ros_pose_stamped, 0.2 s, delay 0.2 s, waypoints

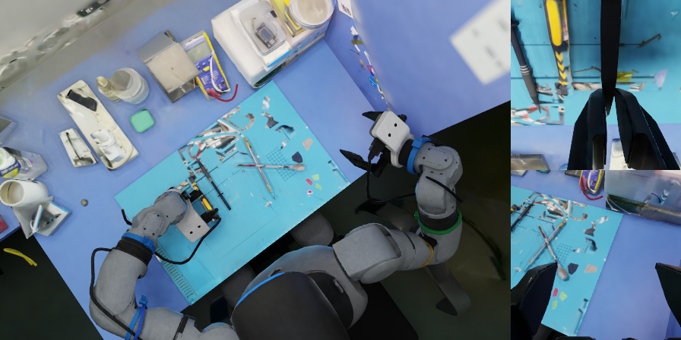R 158 -278 192, 73 32 -60, 36 -93 -5, 82. L 269 92 54, 11 1 -99, -3 100 1, 9. Camera 168 -44 984, 6 -4 -100, -59 -81 0
right_pose: {position: {x: 0.1575, y: -0.2778, z: 0.1917}, orientation: {x: -0.882, y: -0.155, z: -0.433, w: 0.105}}
right_gripper: {position: 0.0818}
left_pose: {position: {x: 0.2691, y: 0.0919, z: 0.0536}, orientation: {x: -0.014, y: 0.998, z: 0.004, w: 0.057}}
left_gripper: {position: 0.0089}

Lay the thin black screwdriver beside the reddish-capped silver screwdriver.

right_pose: {position: {x: 0.1575, y: -0.2778, z: 0.1918}, orientation: {x: -0.882, y: -0.155, z: -0.433, w: 0.105}}
left_pose: {position: {x: 0.2705, y: 0.1279, z: 0.0436}, orientation: {x: 0.002, y: 0.998, z: 0.003, w: 0.060}}
left_gripper: {position: 0.0000}
